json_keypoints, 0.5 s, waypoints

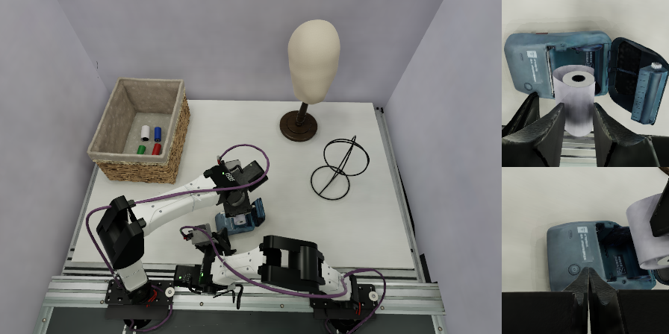R 183 61 57, 98 -3 -20, 6 -90 44, 0. L 226 12 111, 33 -2 -94, 20 -98 9, 25. Camera -134 -28 991, 51 1 -86, 2 -100 0
{"right": {"points": [65.2, 64.9, 80.2, 182.2, 70.2, 52.2, 183.4, 52.2, 61.0]}, "left": {"points": [185.4, 14.9, 224.5, 230.0, -10.1, 113.6, 221.0, 34.2, 109.3]}}

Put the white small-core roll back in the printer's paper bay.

{"right": {"points": [64.0, 60.8, 63.7, 177.2, 65.2, 23.0, 179.4, 47.5, 32.0]}, "left": {"points": [190.1, 7.7, 205.0, 235.4, -9.7, 94.2, 229.0, 18.9, 91.0]}}
